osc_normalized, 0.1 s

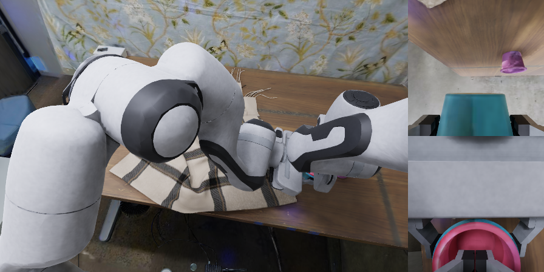R 430 -259 148, 2 -2 -100, 100 -9 2, 1. L 431 -251 128, -7 -96 -26, 100 -8 0, 65. Camera -6 -2 807, 60 10 -80, 17 -99 0

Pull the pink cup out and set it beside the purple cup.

[0.000, 0.000, 0.000, 0.000, 0.000, 0.000, -0.04, 0.000, 0.000, 0.000, 0.000, 0.000, 0.000, -0.55]
